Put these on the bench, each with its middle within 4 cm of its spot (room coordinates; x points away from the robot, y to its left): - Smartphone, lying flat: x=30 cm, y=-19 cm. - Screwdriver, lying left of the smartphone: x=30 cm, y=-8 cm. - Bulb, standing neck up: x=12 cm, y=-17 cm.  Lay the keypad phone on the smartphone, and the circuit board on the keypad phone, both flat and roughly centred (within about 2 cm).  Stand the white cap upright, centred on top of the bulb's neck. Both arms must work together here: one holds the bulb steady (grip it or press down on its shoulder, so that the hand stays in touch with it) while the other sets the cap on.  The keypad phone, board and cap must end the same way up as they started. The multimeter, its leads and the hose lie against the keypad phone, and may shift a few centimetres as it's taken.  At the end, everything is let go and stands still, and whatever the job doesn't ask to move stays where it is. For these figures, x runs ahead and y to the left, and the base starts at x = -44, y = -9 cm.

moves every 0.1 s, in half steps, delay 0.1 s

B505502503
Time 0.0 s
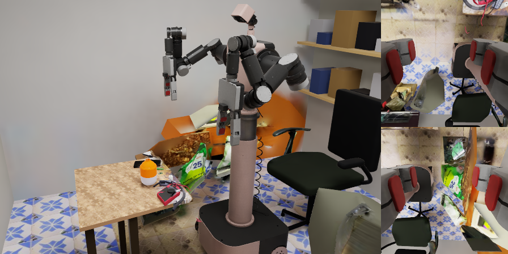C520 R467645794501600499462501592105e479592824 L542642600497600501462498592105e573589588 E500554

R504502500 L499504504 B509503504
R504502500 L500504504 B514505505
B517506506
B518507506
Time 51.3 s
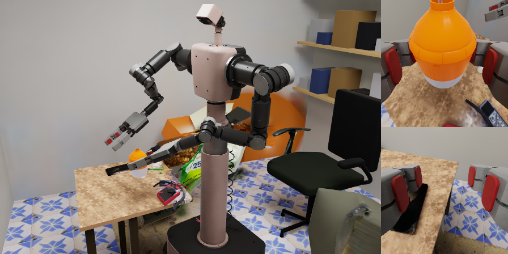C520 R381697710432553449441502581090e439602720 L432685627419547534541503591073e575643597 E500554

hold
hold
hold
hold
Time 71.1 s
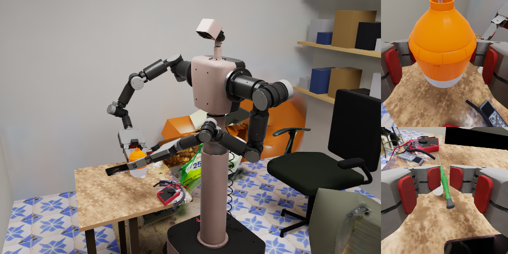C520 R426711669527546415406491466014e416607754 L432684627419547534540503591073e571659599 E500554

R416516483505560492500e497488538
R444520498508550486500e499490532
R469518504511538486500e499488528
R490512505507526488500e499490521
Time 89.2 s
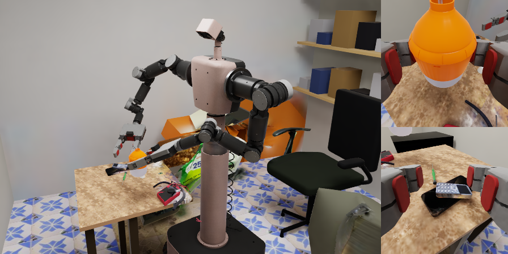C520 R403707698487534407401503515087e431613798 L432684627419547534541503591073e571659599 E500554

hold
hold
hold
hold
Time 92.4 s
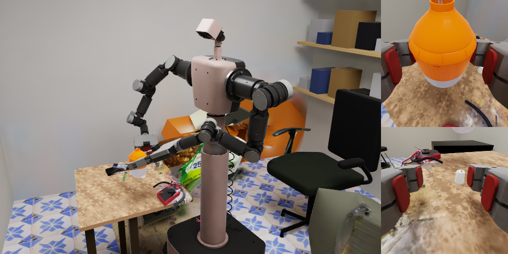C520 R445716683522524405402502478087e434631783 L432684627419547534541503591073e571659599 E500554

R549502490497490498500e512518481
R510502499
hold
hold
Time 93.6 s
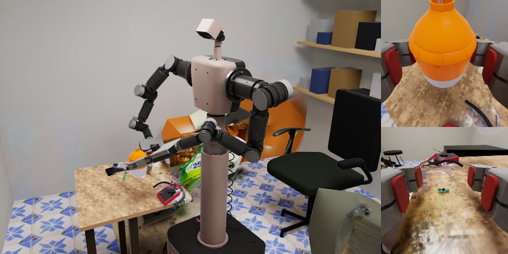C520 R456717681529521407404502470089e437636777 L432684627419547534541503591073e571659599 E500554

hold
R500500500500500500505
hold
hold
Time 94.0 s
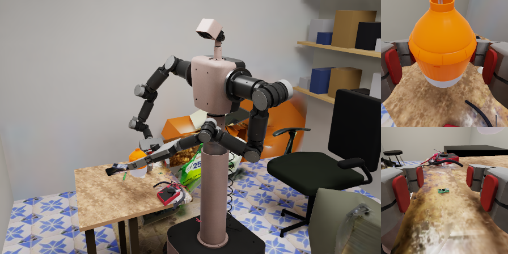C520 R456717681529521407405502470087e437636777 L432684627419547534541503591073e571659599 E500554

hold
hold
hold
hold
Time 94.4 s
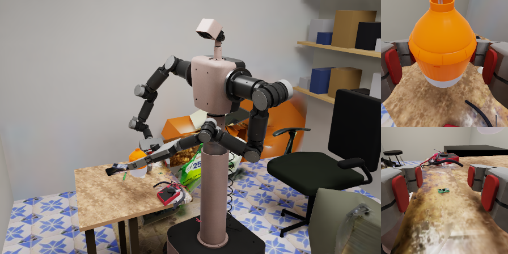C520 R456717681529521407405502470088e437636777 L432684627419547534541503591073e571659599 E500554

hold
R500498500500500500505
hold
hold
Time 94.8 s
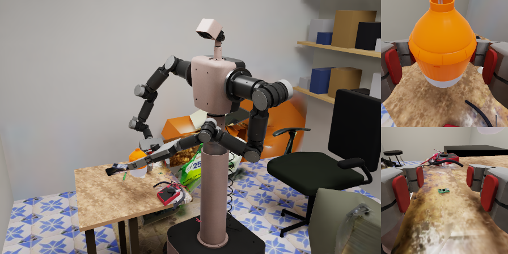C520 R456717681530520407405502470087e437636777 L432684627419547534541503591073e571659599 E500554

hold
hold
hold
hold
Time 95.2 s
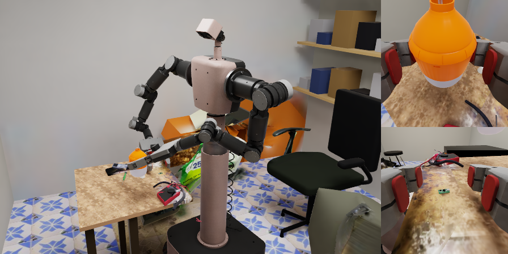C520 R456717680530520407405502470089e437636777 L432684627419547534541503591073e571659599 E500554

hold
R500500500500500500506
hold
hold
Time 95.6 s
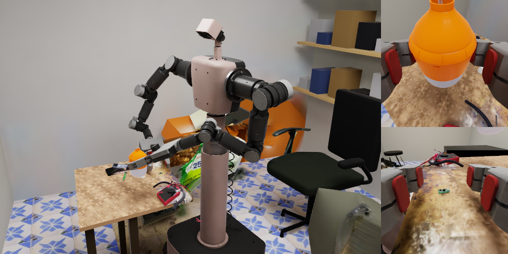C520 R456717681529520407405502470087e437636777 L432684627419547534541503591073e571659599 E500554

hold
hold
hold
hold
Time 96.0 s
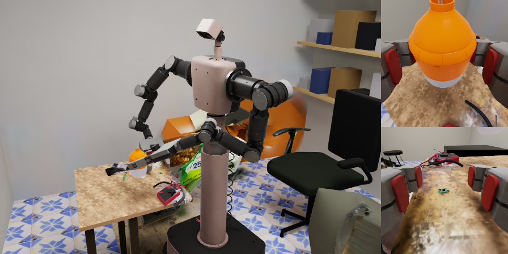C520 R456717681529521407405502470090e437636777 L432684627419547534541503591073e571659599 E500554

hold
R500498500500500500505
hold
hold
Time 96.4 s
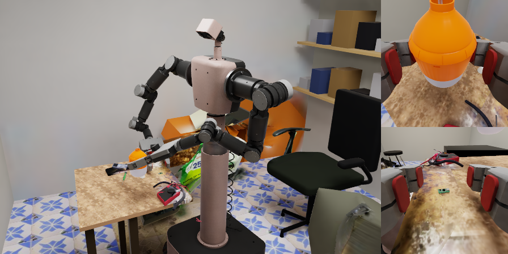C520 R456717681530520407405502470087e437636777 L432684627419547534541503591073e571659599 E500554

hold
hold
hold
hold
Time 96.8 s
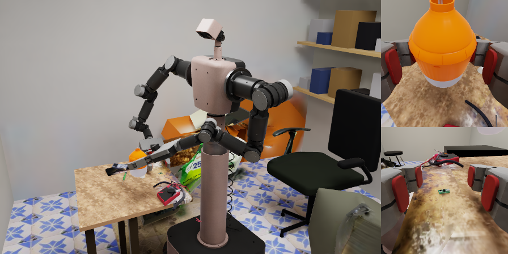C520 R456717680530520407405502470089e437637776 L432684627419547534541503591073e571659599 E500554

R501504498498500499482
R501510498497502498487
R504512498497502498510
R503508499
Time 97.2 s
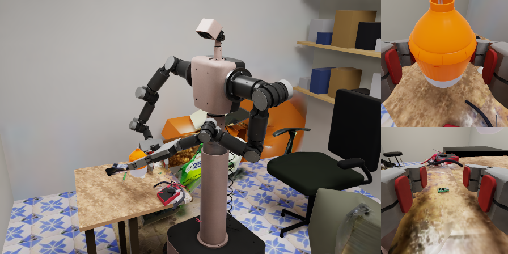C520 R456718681529519406404502471070e439640773 L432684627419547534541503591073e571659599 E500554

R502506497497500498485
R501506498497500498484e515526472
R501512498497500498500e512534472
R509510496e513522480
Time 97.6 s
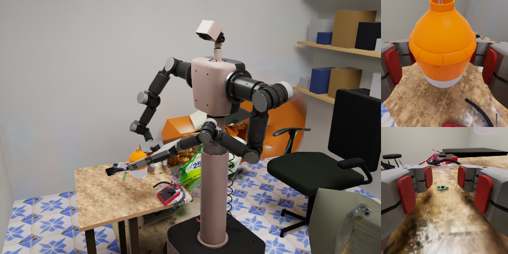C520 R456719680528517406404503472052e442645768 L432685627419548534541503591073e570661598 E500554

R507510497496498500500e496522502 Le487522499
R499508502
R500508500
R501506498
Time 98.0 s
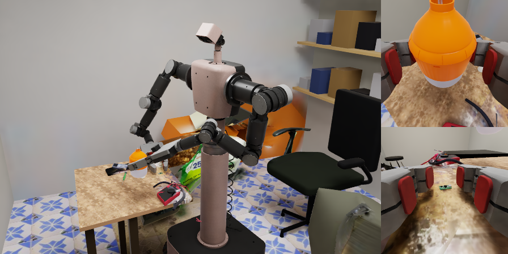C520 R457721680529515406404503471051e444649766 L432685627419548534541503591073e569663598 E500554

R499506497
R501506498e494506501
R501506498e490504505
R506508501e489502503 Le493510500
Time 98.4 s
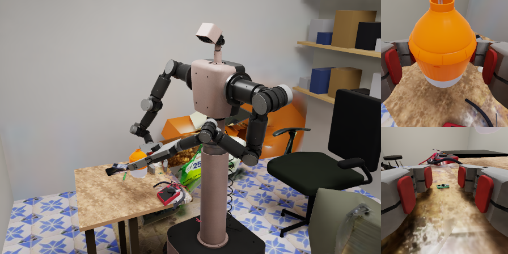C520 R456721679529514405404503471054e445651765 L432685627419548534541503591073e569664598 E500554

R508508503e489500495 Le493510500
R495504497
R498506499
R500506500498500499495e489506498
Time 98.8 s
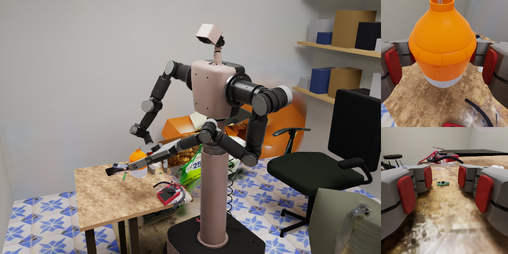C520 R456722680529515405404503471052e445652765 L432685627419548534541503591073e568665598 E500554

R501506498e485502502 Le490512501
R494502499500500500511
hold
hold
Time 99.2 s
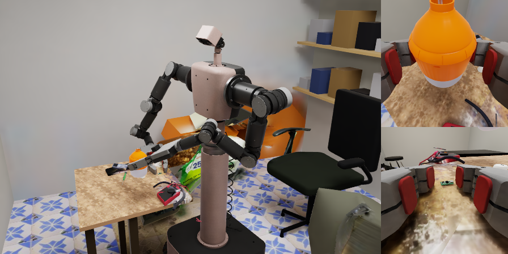C520 R457723679530513405404504471046e444653766 L432685627419548534541503591073e568666599 E500554

R500502500499502502505e505502492
Re506504490
R495500497
R494500499500500500506
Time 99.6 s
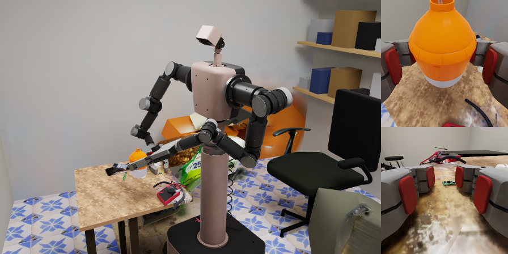C520 R458723679529513405404503471047e444653765 L432685627419548534541503591073e568666599 E500554

hold
hold
R500502500500500500506
hold
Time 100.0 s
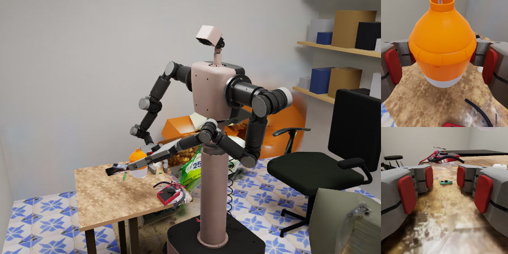C520 R457723679529514405404503471049e444653765 L432685627419548534541503591073e568666599 E500554

hold
R500502500500500500505
hold
hold
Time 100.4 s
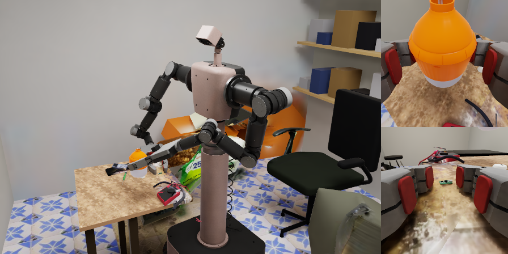C520 R457723679529514405404503471046e444653765 L432685627419548534541503591073e568666599 E500554

R500500500500500500506
hold
hold
R500502500500500500506
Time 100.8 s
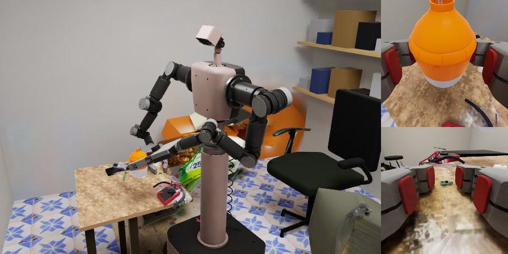C520 R457723679529514405404503471047e444653765 L432685627419548534541503591073e568666599 E500554

hold
hold
R503504499501500498479
R503508499501498498477
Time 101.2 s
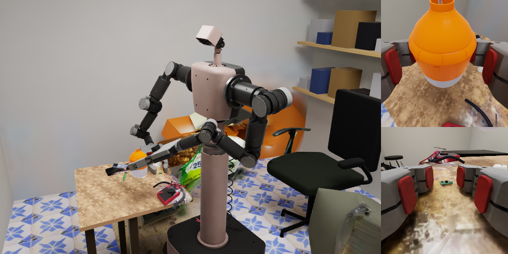C520 R457723679529514405404503471040e444653765 L432685627419548534541503591073e568666599 E500554

R501506498
R501504498500500500508
R501502498
R501500498
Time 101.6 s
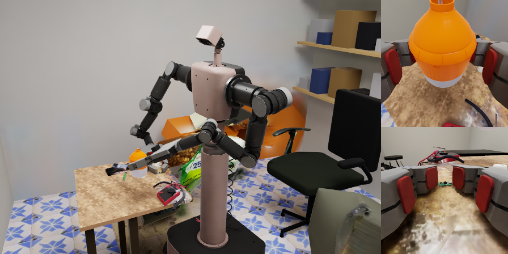C520 R457723679529514405404503471022e445653764 L432685627419548534541503591073e568666599 E500554

hold
hold
R500484500
R502470501
R506452509
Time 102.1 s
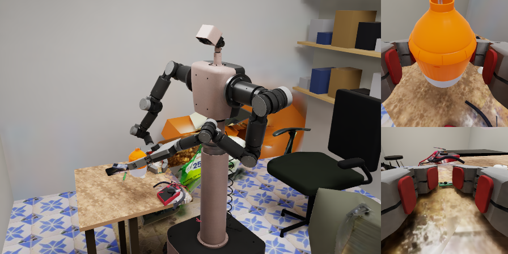C520 R457722679529514405404503471023e445651764 L431684627419547535541503591073e568664599 E500554

R508444517
R507452519
R508464517
R503478514
